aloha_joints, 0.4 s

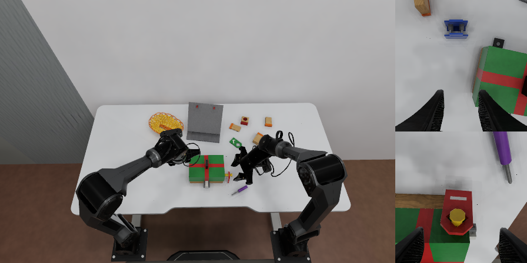R joints 20 96 -48 40 46 75, 245 -114 95, -7 46 -89, -100 -8 4, 59. L joints -43 87 -61 16 56 -65, 267 117 172, 29 4 -96, 21 -98 3, 32. Camera -156 42 1027, 54 0 -84, 1 -100 0
[-0.750, 1.516, -1.061, 0.284, 0.972, -1.132, 0.32, 0.342, 1.683, -0.834, 0.697, 0.800, 1.306, 0.60]

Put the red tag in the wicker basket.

[-0.656, 1.446, -0.961, 0.286, 0.946, -1.135, 0.33, 0.330, 1.710, -0.825, 0.786, 0.771, 1.272, 0.60]
